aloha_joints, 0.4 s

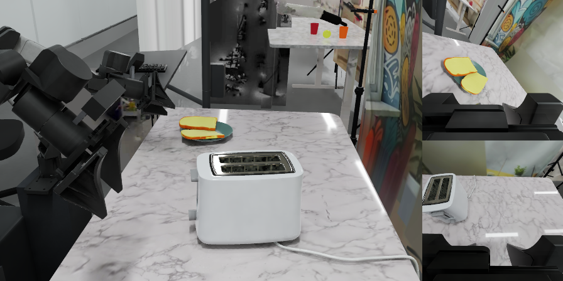R joints 0 73 71 -42 0 1, 333 -219 211, 71 0 -70, -1 -100 -1, 74. L joints 39 63 29 15 9 -37, 302 403 146, 82 47 -33, 56 -56 61, 52. Camera 557 -775 561, -9 91 -40, 99 10 0
[0.681, 1.094, 0.499, 0.257, 0.155, -0.642, 0.70, 0.008, 1.278, 1.236, -0.739, 0.003, 0.018, 1.00]

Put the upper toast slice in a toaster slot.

[0.810, 1.313, 0.382, 0.670, 0.105, -0.942, 0.63, 0.008, 1.278, 1.236, -0.739, 0.003, 0.018, 1.00]
